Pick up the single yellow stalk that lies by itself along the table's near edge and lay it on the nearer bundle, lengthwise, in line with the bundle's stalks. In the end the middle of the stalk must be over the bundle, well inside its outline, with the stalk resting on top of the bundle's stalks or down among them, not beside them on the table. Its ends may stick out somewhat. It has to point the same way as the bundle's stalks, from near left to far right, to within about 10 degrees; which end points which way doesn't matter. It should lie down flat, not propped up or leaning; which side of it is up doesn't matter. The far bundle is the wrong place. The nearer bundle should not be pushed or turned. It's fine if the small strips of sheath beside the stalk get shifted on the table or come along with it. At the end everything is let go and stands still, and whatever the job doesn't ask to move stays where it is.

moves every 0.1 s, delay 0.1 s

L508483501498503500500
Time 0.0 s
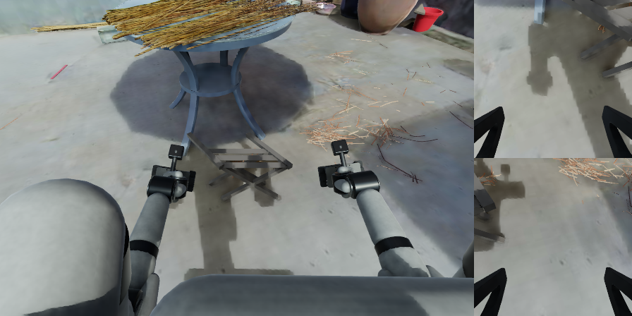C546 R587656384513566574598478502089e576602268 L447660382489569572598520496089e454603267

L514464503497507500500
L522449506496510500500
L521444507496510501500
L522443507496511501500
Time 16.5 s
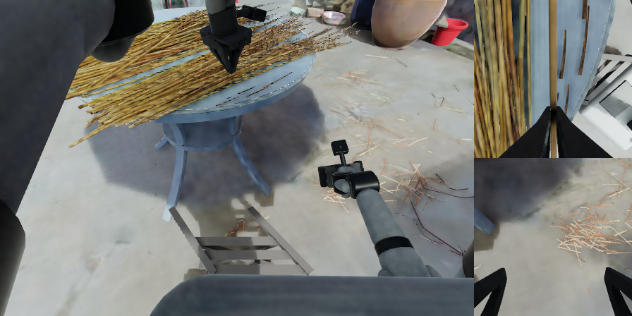C546 R587656384513566574598478502089e576602268 L497564388512599512568501427005e473506303

L501504498
L499505498
L499503498
L499503499
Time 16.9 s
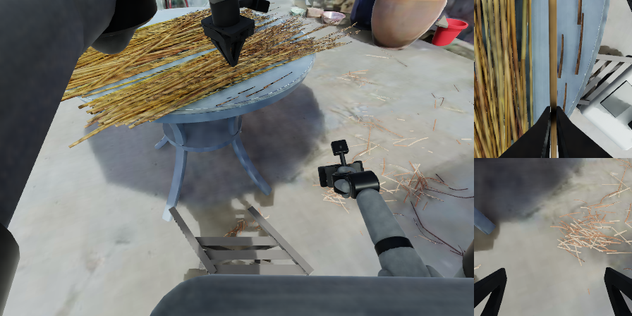C546 R587656384513566574598478502089e576602268 L497562388511599513568502427005e474505303

L500503499
L499502499
hold
hold
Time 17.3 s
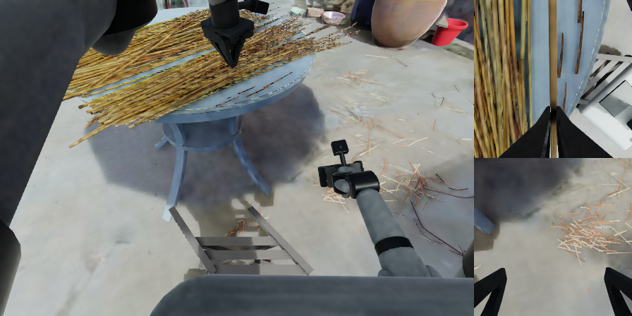C546 R587656384513566574598478502089e576602268 L497562388512599512568501427005e474505303

hold
L488500508501500501495
L476500517503500503495
L478500515503500503495
L480501514503500502495
L477499518504501503495
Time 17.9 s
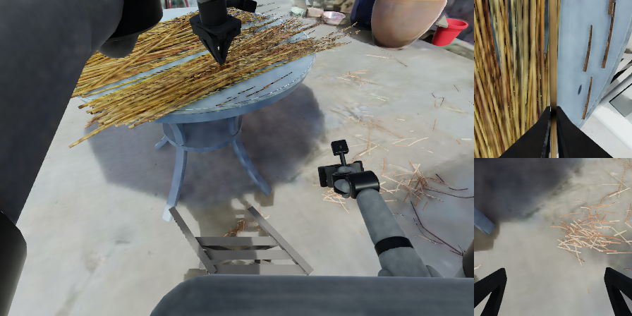C546 R587656384513566574598478502089e576602268 L489562393508599515568506427005e475506303

L473500520503500503495
L475500519503500502495
L478501519504501502495
L478502519503501502495
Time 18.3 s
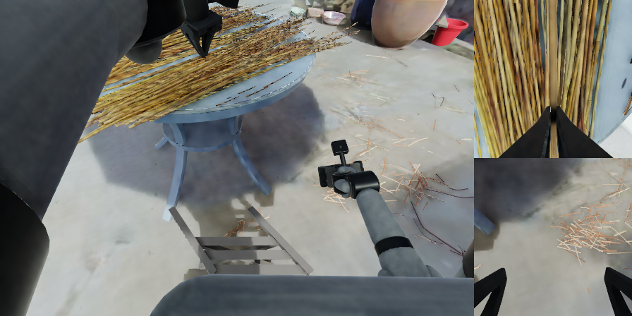C546 R587656384513566574598478502089e576602268 L478561402503598521568513428005e478508305

L478510516502501502495
L481519513502501502495
L484518511502501502495
L490507509
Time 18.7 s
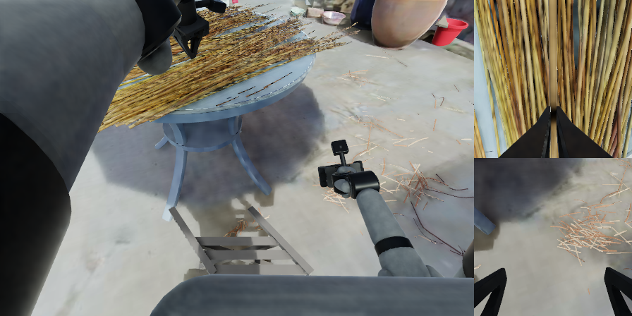C546 R587656384513566574598478502089e576602268 L469566407500597523567517428005e475513308

L496507505
L501511502
L501512502
L498510502
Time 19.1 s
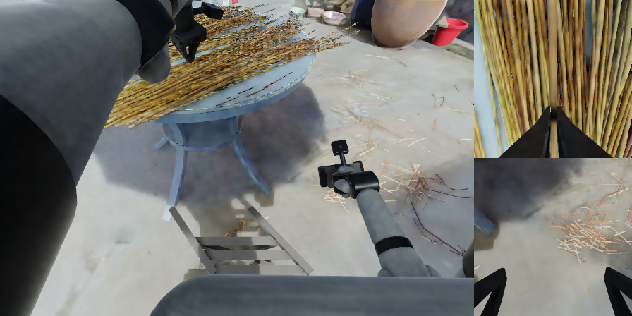C546 R587656384513566574598478502089e576602268 L468569409500597524566518427005e473516310

L497508502
L498504502
L498504502
L499505502
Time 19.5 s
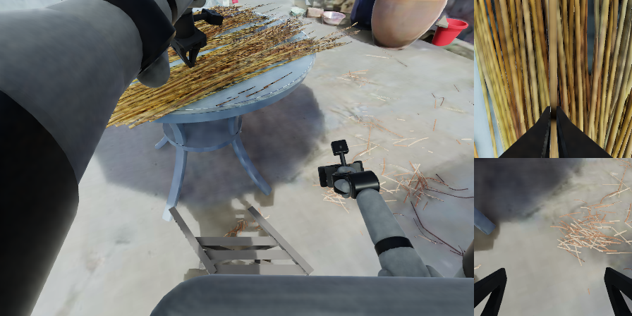C546 R587656384513566574598478502089e576602268 L468572409500597524566518427005e473518310

L499507502
L499506501
L499503501
L499500502
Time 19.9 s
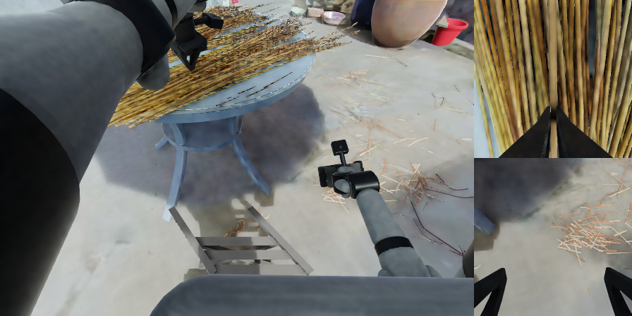C546 R587656384513566574598478502089e576602268 L468575409500597524566518427005e473518310

L499499502
hold
hold
hold
L500500501501500500515
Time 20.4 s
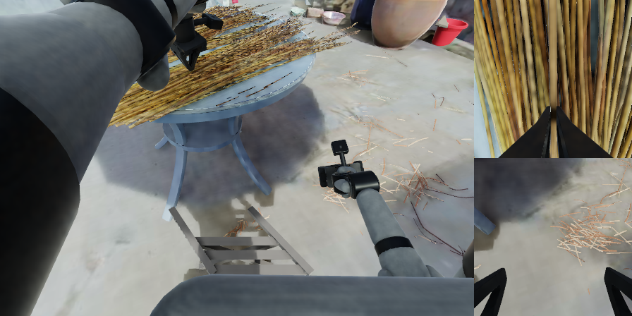C546 R587656384513566574598478502089e576602268 L467575409499597524566519427005e473519310

L500500501501500500515
L499499500501500501512
L498499500
L499498500
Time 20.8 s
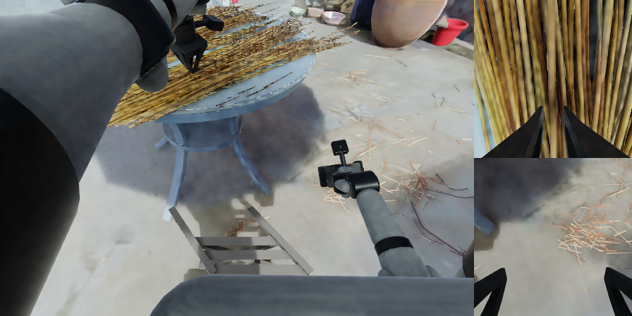C546 R587656384513566574598478502089e576602268 L468576409500597525566519427018e473519310

L499497501
hold
L501486498500500499511
L503471497499500498511
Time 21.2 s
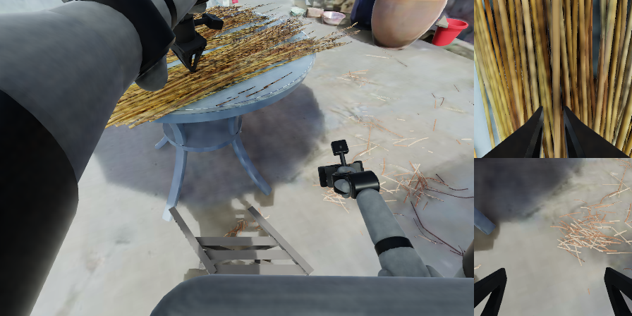C546 R587656384513566574598478502089e576602268 L468574410499597526566520427020e473517309

L505457490501500496507
L509455483502500493500
L511455475504500490500
L509455471505500488500
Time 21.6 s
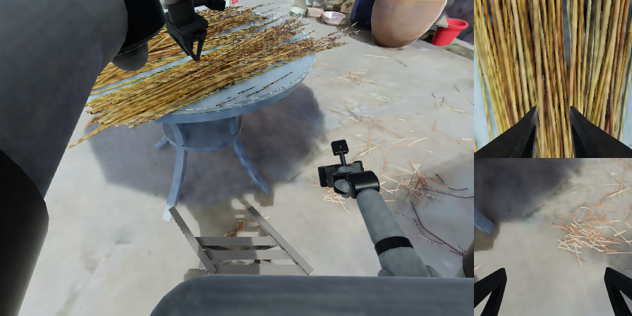C546 R587656384513566574598478502089e576602268 L472562404508596525566514426029e471509305

L499475480502499493500
L491491494e484497494
L496504498e494504501
L501505498
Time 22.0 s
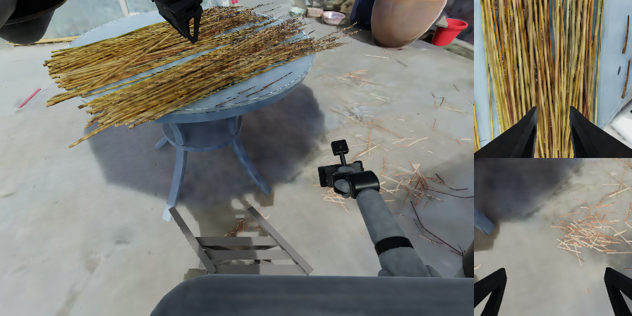C546 R587656384513566574598478502089e576602268 L472551398516594529567512427029e460501298

L501502499
L502502499
hold
hold
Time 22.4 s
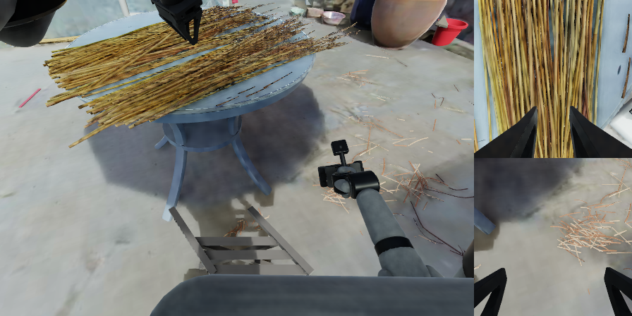C546 R587656384513566574598478502089e576602268 L472552398516595529567511427029e460502298

hold
hold
hold
hold
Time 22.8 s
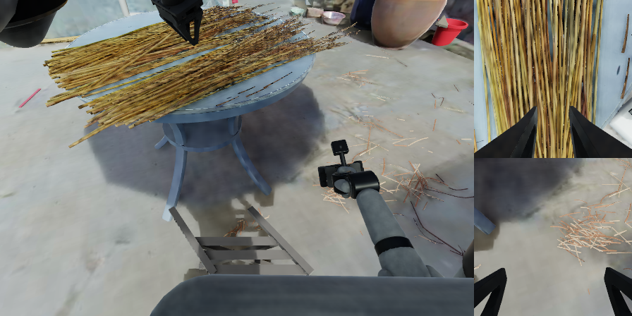C546 R587656384513566574598478502089e576602268 L473552398516595528567511427029e459502299

hold
hold
hold
hold
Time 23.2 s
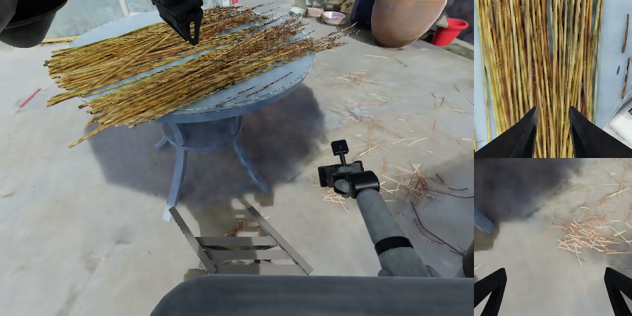C546 R587656384513566574598478502089e576602268 L473552398516595528567511427029e459502299

hold
hold
hold
hold
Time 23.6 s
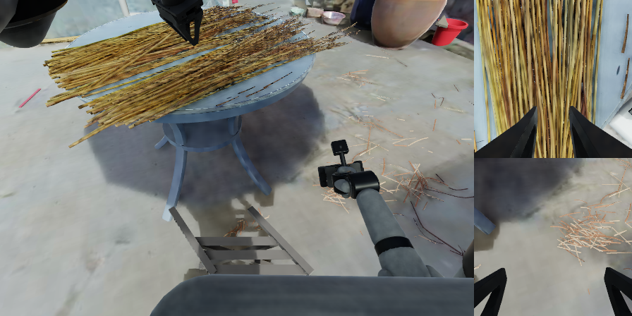C546 R587656384513566574598478502089e576602268 L473552398516595528567511427029e459502299

done
